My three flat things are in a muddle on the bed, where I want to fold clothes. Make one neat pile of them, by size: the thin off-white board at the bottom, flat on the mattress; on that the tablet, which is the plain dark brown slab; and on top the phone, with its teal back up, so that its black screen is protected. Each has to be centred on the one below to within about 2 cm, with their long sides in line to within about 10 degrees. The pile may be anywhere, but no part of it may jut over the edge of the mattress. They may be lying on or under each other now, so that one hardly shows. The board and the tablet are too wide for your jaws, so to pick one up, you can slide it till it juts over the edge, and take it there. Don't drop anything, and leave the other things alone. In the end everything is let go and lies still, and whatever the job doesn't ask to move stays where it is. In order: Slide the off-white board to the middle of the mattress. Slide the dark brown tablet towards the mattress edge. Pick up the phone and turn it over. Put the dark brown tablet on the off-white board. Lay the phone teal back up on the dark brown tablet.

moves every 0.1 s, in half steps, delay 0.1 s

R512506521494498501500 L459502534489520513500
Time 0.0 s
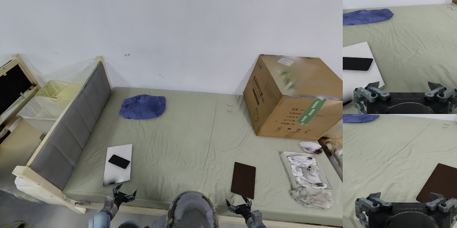C547 R603781332486558580598498519103e584742187 L439780347527557577594500467104e435744203

R526510540490498499500 L417506566480540526500
R533508553490496497500e607518555 L384502591479546534500
R533512551488496499500e647466547 L383508587477544532500e291394661
R546520570480496498500 L383514587477544532500e328366668
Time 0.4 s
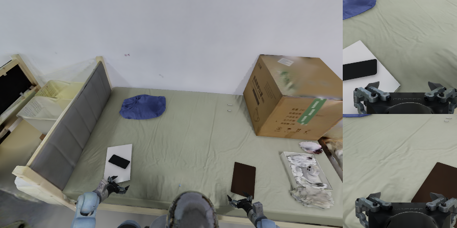C547 R608782340485563576598499521103e601742196 L426781359536572560580508441104e403737224

R560532585472494497500 L383526581473544533500
R568536592469492495500 L387538578473540531500
R574536592471494495500 L387540580477540530500
R577534596473502494500 L386552572477540530500
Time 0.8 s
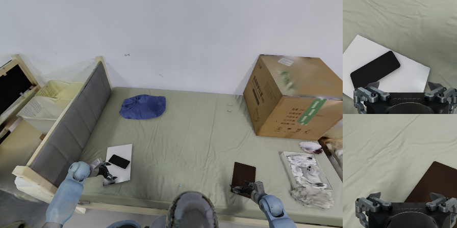C547 R617787358481576562597503525103e641716222 L406786376535587534554511416104e379708261

R579534597473512494500e574272724 L378558571475538534500
R569526578479518494500e532248720 L375566559473536537500
R571528556479522490500e492314685 L386570554475534532500
R558532541481520492500 L409556540482526524500
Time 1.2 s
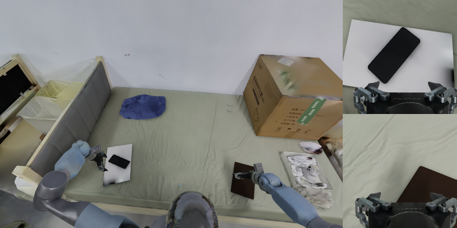C547 R630792377488586550599505515103e653681263 L385797393522597508521503402104e387678307

R542528540486520497500 L431538536488518519500
R552528570482528496500 L462518519495508510500
R562534589476536496500e440480660 L485506509
R567532596477536494500 L494500501
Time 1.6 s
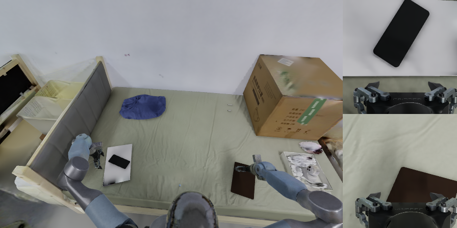C547 R637797387496591540600505497103e647672285 L377802397514599501513499401104e396682323

R572532588477536494500 L496500500
R558526569484528495500 L496500500
R548514560490520495500
R531508527494512497500e466512545
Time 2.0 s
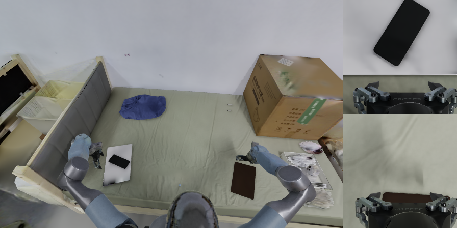C547 R647803402505596526597501475103e635674310 L377802397514599502513500401104e396682323

R513500513e482498522
R508500499
hold
hold
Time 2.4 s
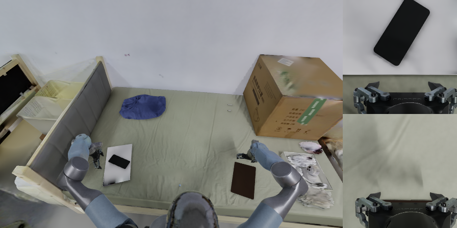C547 R650804405508597524596499472103e631676315 L377802397514599502513500401104e396682323

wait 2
R500512500 L500514500
R500522500 L500526500
R500528498 L502528500
R498516500e485500515 L504516502
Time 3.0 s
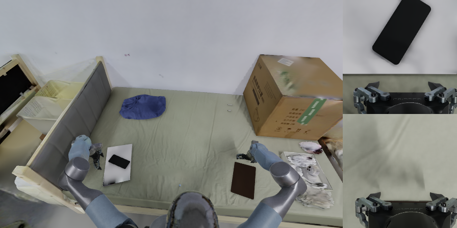C547 R650806405508597524596499472103e630677316 L376805397514599502513500401104e396684323

R498512500e481496518 L504512502
R504510500 L504512504
R504512498 L504514502
R502512498 L504512504
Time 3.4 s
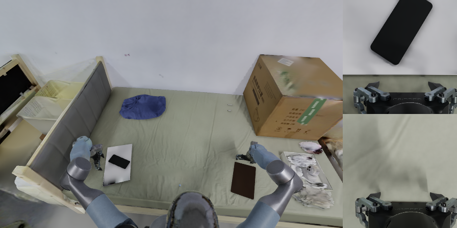C547 R650809405508597524596500472103e628678319 L376808397514599502513500401104e397686324

R500512498 L502512502
R500512500 L504512504
R498512500e487502513 L504512502
R498508500e489498511 L504506502
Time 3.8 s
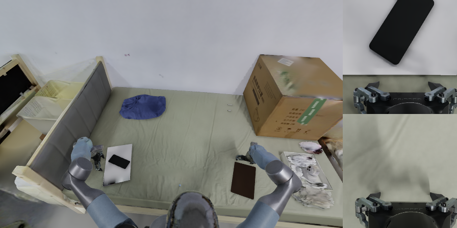C547 R650811405508597525596500471104e628679319 L376810397514599502513500401104e397688325

R499508494 L504502502
R499508492 L504500502
R499508492 L504500502
R499508492 L504500502
R499508492
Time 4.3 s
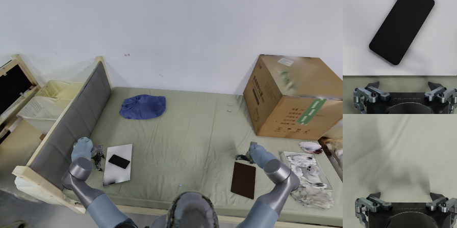C547 R650811406508596525596500472104e626678320 L376811397514599502513500401104e398688325

R499508492
R499508492
R499508492
R499508492
R499508492
R499508492
R499508492
R494504478 L529500505
R491500465498498500500 L557498509498502500500
R486500453 L577498511498506498500
R484500455498496500500 L581498513500506498500
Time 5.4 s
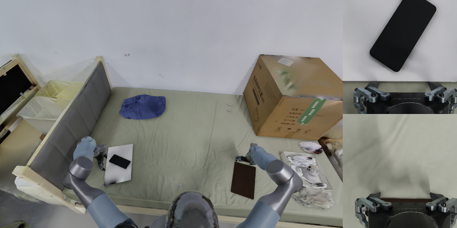C547 R649811402508597525596500472104e628676318 L383811398513599501513499401104e398686326

R482502455 L579498513502506498500
R484504453 L581500511500506498500
R481506449498496502500 L579498511
R481508447 L581498511500506498500
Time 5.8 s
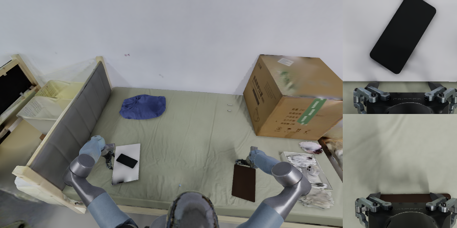C547 R647810396507596526596500474104e631671314 L397811400513599501511499401104e400683327

R481508447e505478484 L581500509500506498500
R481508447496496500500e503476486 L581500509
R481508445496494500500 L581498507500504498500
R481508445 L583498505
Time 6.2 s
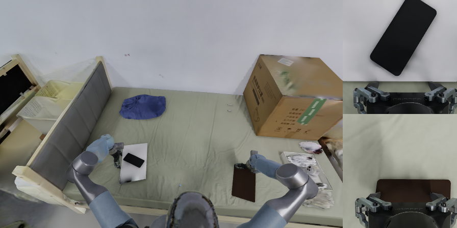C547 R644810388507596526597500476104e633668310 L411811403513599500509499400104e403681330

R483508445 L581500505500504498500
R500500500500500500500 L500500500500500500500
R500500500500500500500 L500500500
R505498508 L492502501
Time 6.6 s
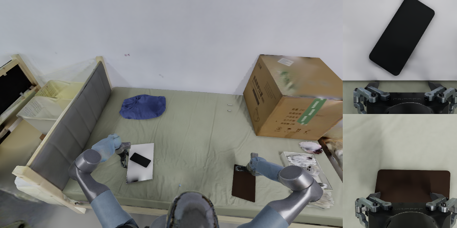C547 R644809385507596526597500477104e634666308 L420810403514599500508499400104e405680332

R499502488 L512500501
hold
hold
hold
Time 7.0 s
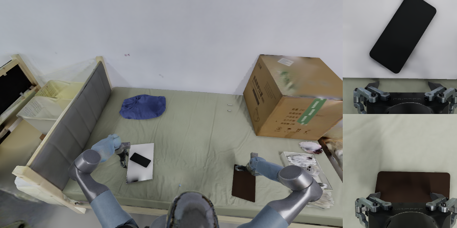C547 R644810385507596527597499477104e634666308 L421811403513599500508499400104e405680332

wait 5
R503480506 L514500501500502500500
R503462512 L526500500
R510468543498500500500 L546500502502504498500
R518490565492502503500 L558500503
R517496557 L550500502
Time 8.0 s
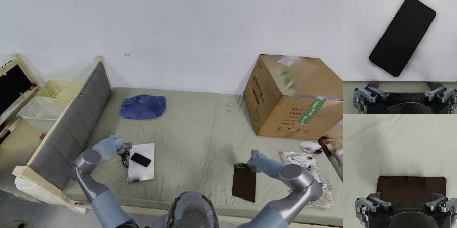C547 R645805388506597524597499477104e632665309 L425811404513599501508500400104e406679332

R523502554498502500500 L556500501498506498500
R519514555494502503500e461540556 L560500503
R514520547e464538549 L577500503
R514526521 L576502501
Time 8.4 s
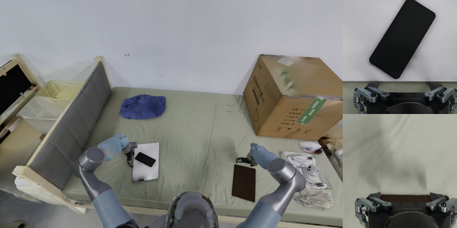C547 R647807399505598520597500476104e626671318 L435810405513599500506500400104e409679335

R506528499 L572502500
R498518502 L574502499
R497506506 L574502499500504498500
R494502505 L574502499
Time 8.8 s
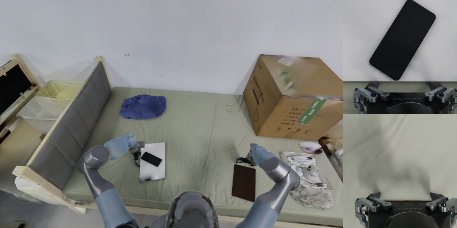C547 R649811400506598520597499476104e625675321 L447810406513599501506500400104e413679338

R494502503 L574502497
R494502503 L574502499
R494502503e489500509 L574502499
R494502503e489498511 L572502498
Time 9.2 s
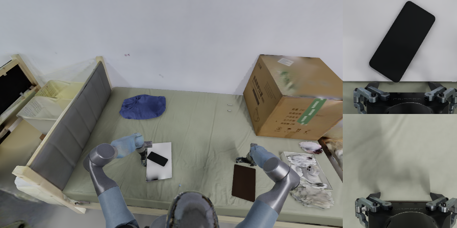C547 R649811400506598520597499475104e624675321 L460810406514599501505500400104e419680341

L574502497
L574502497
L574502497
L570500498500500500500
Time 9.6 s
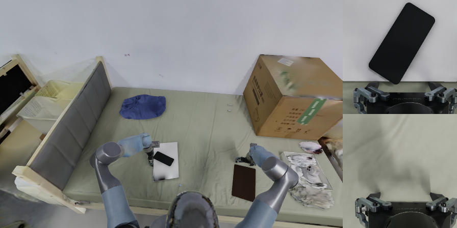C547 R649811400505598520597500476104e623674322 L473810407514599500505500400104e425681345

L570500500
L572502500
L572502500500500498500
L570502500
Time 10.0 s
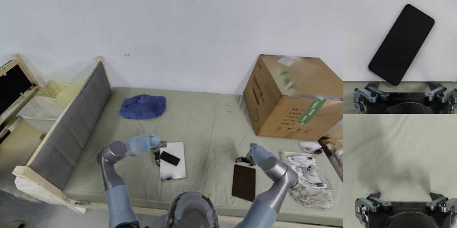C547 R649811400505598520597500476104e623674322 L486810407513599501506500400104e432682348

L570502500500498498500e556494517
L568502500e558490517
L540500500
L514502499
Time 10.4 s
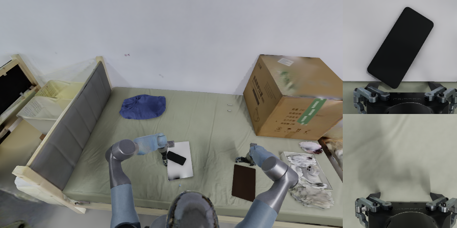C547 R649811400505598520597500476104e623674322 L498810407514599501507500400104e440681351

hold
L498486498
L496472498
L494466501
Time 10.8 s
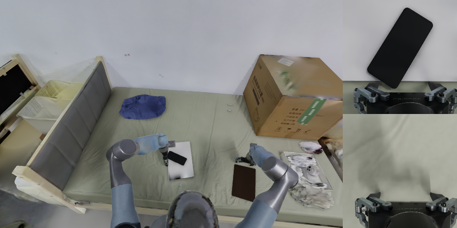C547 R649811400505598520597500476104e623674322 L499809407514599501507500400104e441680351

L496480498e512472499
L496486496e516472499
L496486498
L498484498
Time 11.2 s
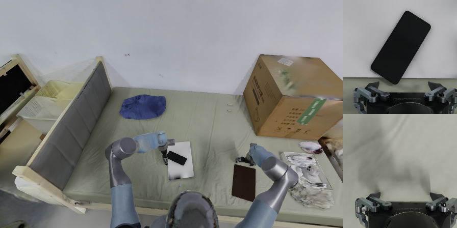C547 R649811400505598520597500476104e623674322 L498804408514599501508500400104e441675350

L500488496
L498490496
L496490496e514480499
L498488496e516476499
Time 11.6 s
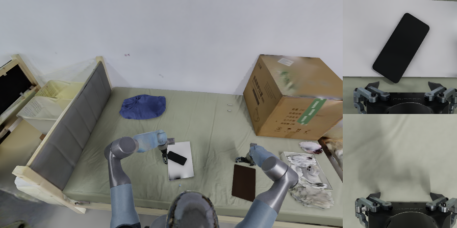C547 R649811400505598520597500476104e623674322 L498802407515599501508500400104e441673350

L498490500
L500496498
L502500496
L502502496
